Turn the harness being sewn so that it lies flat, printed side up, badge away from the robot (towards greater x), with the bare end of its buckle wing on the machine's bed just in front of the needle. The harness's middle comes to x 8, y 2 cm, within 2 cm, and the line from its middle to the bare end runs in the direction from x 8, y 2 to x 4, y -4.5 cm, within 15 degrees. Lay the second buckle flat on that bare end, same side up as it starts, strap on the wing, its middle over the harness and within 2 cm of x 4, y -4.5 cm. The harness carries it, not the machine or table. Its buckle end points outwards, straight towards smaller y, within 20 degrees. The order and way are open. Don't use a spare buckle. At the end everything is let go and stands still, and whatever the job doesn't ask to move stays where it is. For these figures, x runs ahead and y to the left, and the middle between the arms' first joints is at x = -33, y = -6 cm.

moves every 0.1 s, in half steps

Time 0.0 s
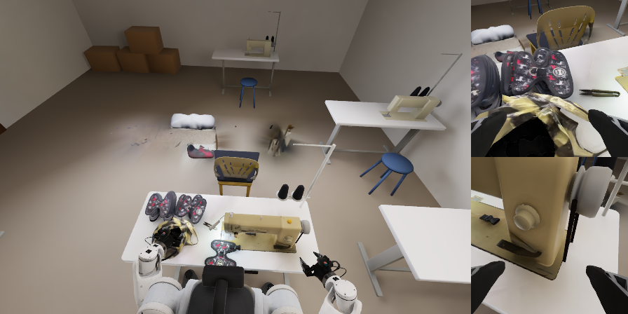C547 R601772329475558577595498532083e565751224 L424771363525558578594504467083e428760242

L511502493496510500500
L522506484494518503500
L547516467486536505500
L570522453481552508500
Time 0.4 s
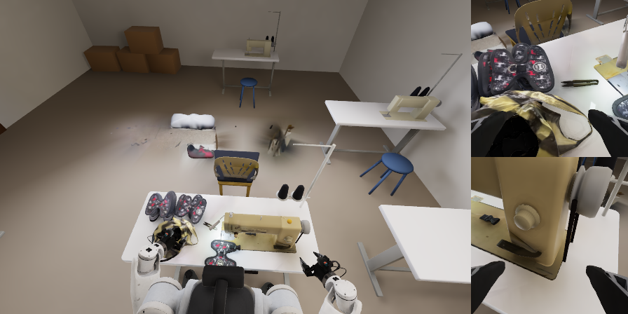C547 R601772329475558577595498532083e565751224 L432773359538563567586504449083e419757242

L581528448479560512500
L589536443480562516500
L595540442482564518500
L599542444484564518500
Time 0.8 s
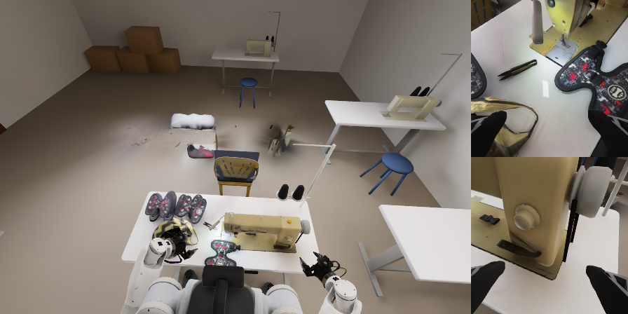C547 R601772329475558577595498532083e565751224 L451780347554576536553502415083e401749249

L605546449488564519500
L611550449490564521500
L614556450492560523500
L612560456496556522500
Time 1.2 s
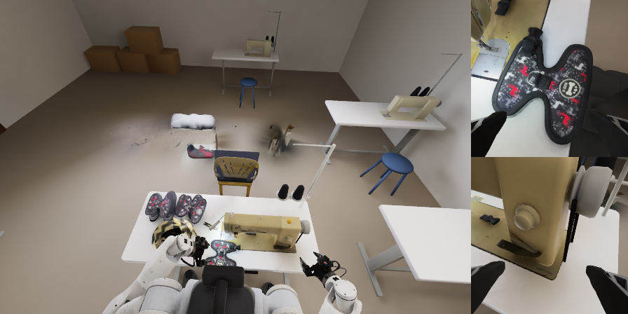C547 R601772329475558577595498532083e565751224 L471790337551585509516501401083e393747268

L609562461498550518500
L605564467498544516500e549526608
L576548476499530512500e540514580
L545532489501520508500
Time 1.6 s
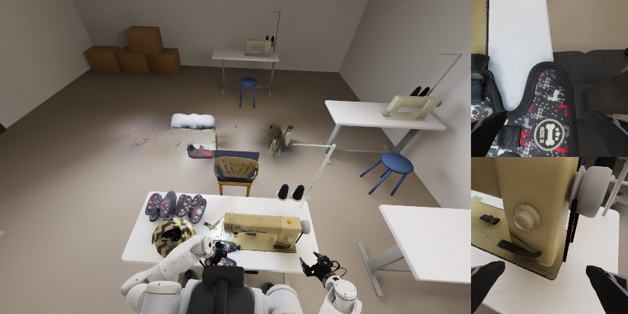C547 R601772329475558577595498532083e565751224 L492802330541591493483500401083e401751289

L520516498500508504500
L506506501
L498500502
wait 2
L510508499502500504500
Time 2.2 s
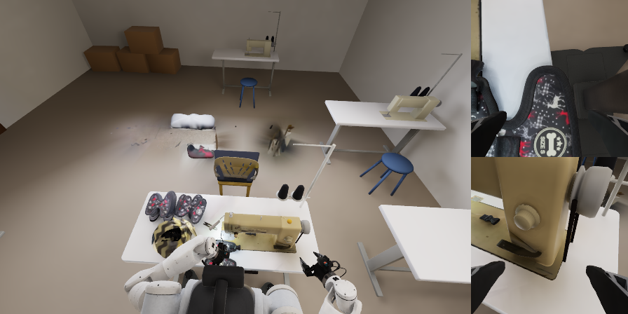C547 R601772329475558577595498532083e565751224 L494804330539592493482500402083e404752291

L522518498503500508500
L530530495501502508500
L530538497501500508500
L520536498
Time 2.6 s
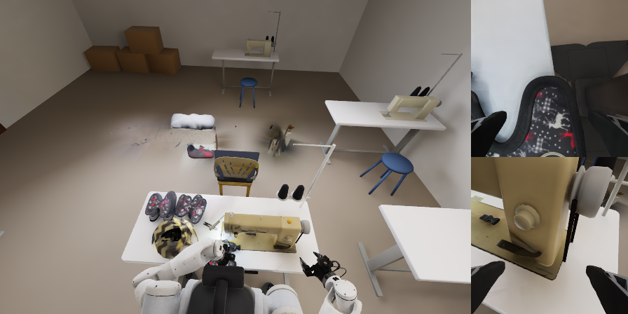C547 R601772329475558577595498532083e565751224 L500810329534594494481501402083e409755294

L510530497e511504505
L502522500e502500504
L500514498
L500504500500500500474
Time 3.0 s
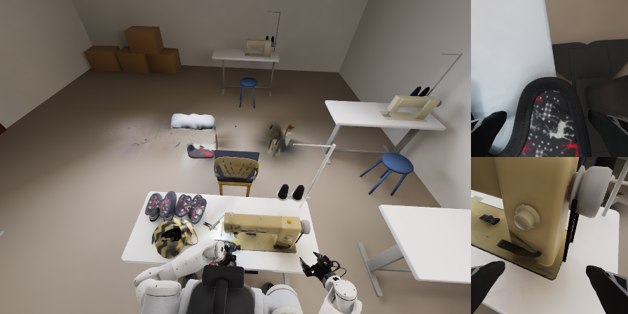C547 R601772329475558577595498532083e565751224 L500813329534594494482501402077e410755294

L500502498500500500474
L502500498498500500485
L502500498498500500491
L500502498500500500492
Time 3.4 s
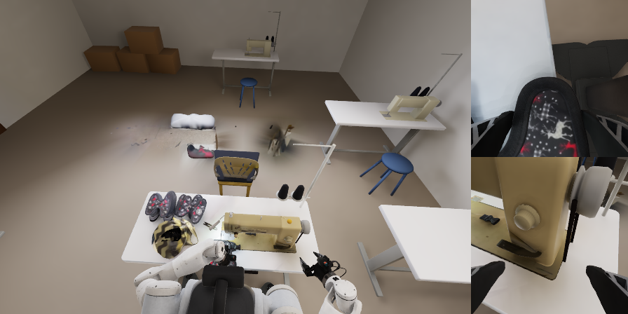C547 R601772329475558577595498532083e565751224 L500813329534594494482500402066e410755294

L500502498500500500492
hold
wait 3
L491500491500510500490
L480498484500520500490
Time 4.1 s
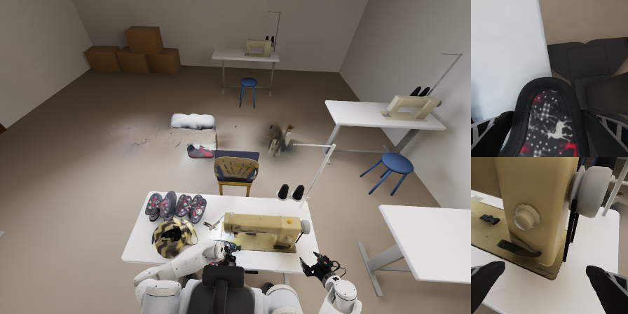C547 R601772329475558577595498532083e565751224 L499814328534594492477500403066e409754294

L462498478500538502490
L449498473500552500490
L441498478500556500490
L440498482502554500490e458452526
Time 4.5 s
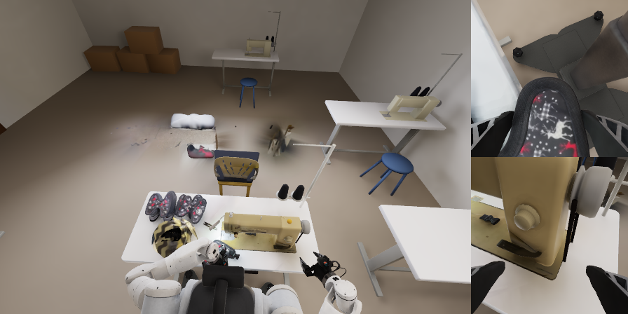C547 R601772329475558577595498532083e565751224 L490814322529594481447500415066e402749296

L455500491502540500490e469456527
L468500499502528502490
L486498503502514502518
L495498507502502500518
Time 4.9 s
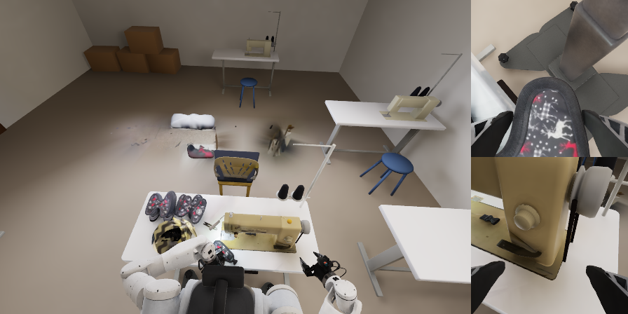C547 R601772329475558577595498532083e565751224 L483814320524594476430500429075e398743300

L501500506502500500513
L500498504
L502498504
L501498506
L500498504
L499476506507500505500
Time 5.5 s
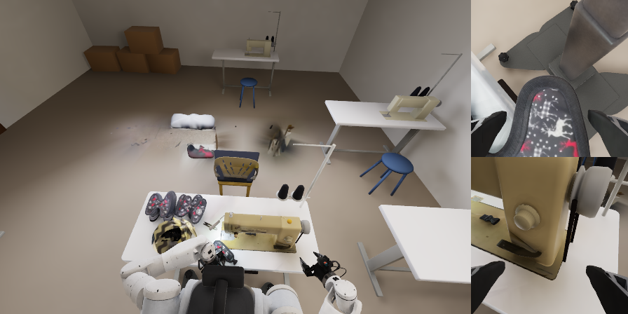C547 R601772329475558577595498532083e565751224 L483813321523594477430500429082e399743301

L499454510511500511500
L539456526516498515486e536488563
L577470542518496516486e578496593
L592482553516496515476
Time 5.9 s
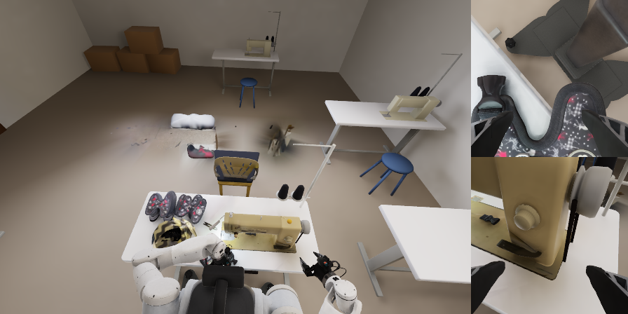C547 R601772329475558577595498532083e565751224 L493805327514598487431500427066e408742313

L592494553511492513483
L568500539509494509485
L545502528505496508493e553474547
L520504514e523474532
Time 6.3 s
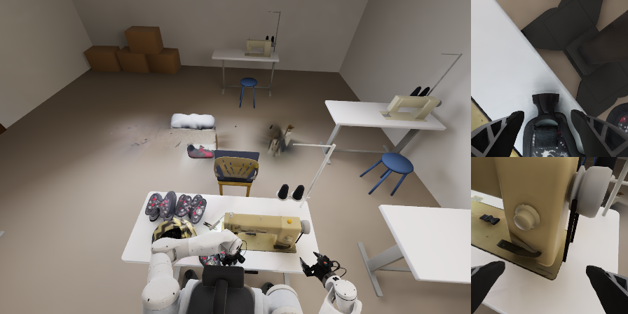C547 R601772329475558577595498532083e565751224 L506805334508599493434500425048e423741323

L503500510
L498502498
hold
hold
L503512490502502504500
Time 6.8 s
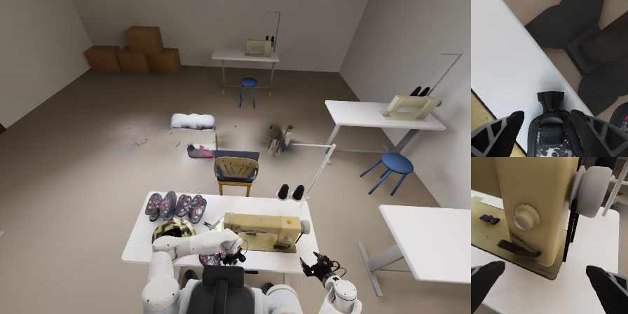C547 R601772329475558577595498532083e565751224 L506805334507600494434500425048e424740325

L508522481507502505500
L508534483505502506500
L507542489e513492511
L502534496e508484515
